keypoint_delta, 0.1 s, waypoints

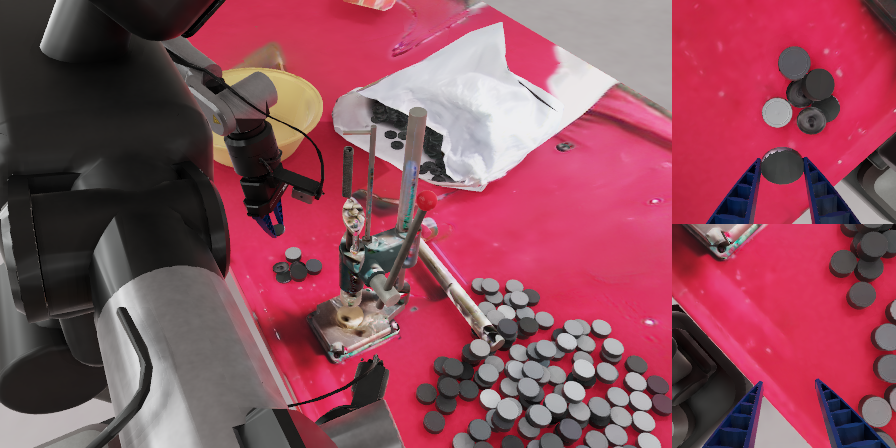R 35 775 326, 12 90 43, 96 0 -26, 43. L -122 775 776, 19 98 -7, -30 -1 -95, 33. Camera 863, 0 70 71, 100 0 0

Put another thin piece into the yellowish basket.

R500500499496500502505500500 L500498500504500513498499492
